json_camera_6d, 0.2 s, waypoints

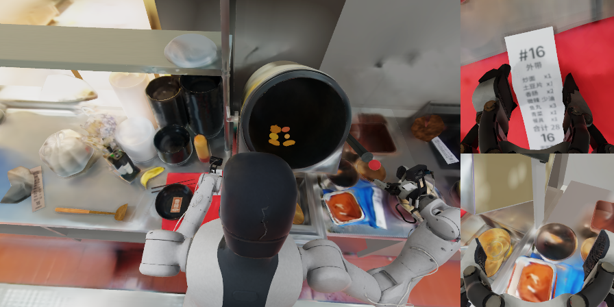R 611 78 913, -41 -60 69, 91 -34 24, 121. L -76 140 1324, 6 1 100, 98 21 -6, 57. Camera 1331, 1 -54 -84
{"right": {"position": [0.611, 0.078, 0.913], "rotation": [-0.085, -0.723, -0.686, 0.910, -0.337, 0.242], "gripper": 0.121}, "left": {"position": [-0.076, 0.140, 1.324], "rotation": [0.210, -0.978, -0.002, 0.976, 0.210, -0.060], "gripper": 0.057}}

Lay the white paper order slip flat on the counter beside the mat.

{"right": {"position": [0.611, 0.078, 0.913], "rotation": [-0.085, -0.723, -0.686, 0.910, -0.337, 0.242], "gripper": 0.121}, "left": {"position": [-0.077, 0.141, 1.323], "rotation": [0.211, -0.978, -0.001, 0.976, 0.210, -0.060], "gripper": 0.070}}
